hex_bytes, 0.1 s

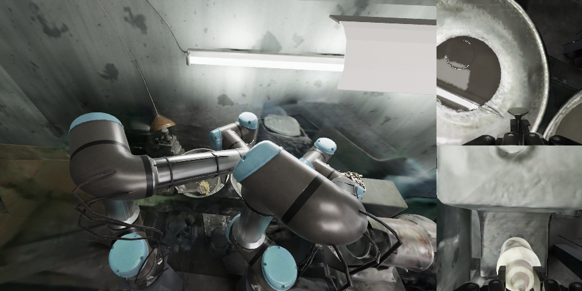R 439 807 481, 0 100 0, -7 0 -100, 32. L 125 728 529, 0 100 -1, -95 0 -32, 5. Camera 847, 2 73 69, 100 -2 0

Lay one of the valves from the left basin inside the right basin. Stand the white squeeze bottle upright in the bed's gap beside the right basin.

8018057FF8008037F65F38597828558037FD868FF4
